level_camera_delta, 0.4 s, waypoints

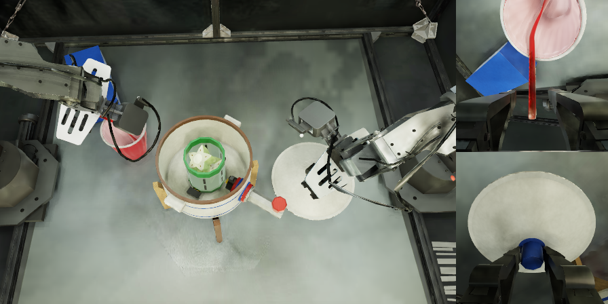R 171 656 280, -23 93 27, -76 1 -66, 25. L -288 613 402, -24 90 37, -31 29 -90, 36. Camera 778, 0 90 44, 100 0 0

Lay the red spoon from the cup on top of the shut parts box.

R497331500500495501475 L497508504500501500500
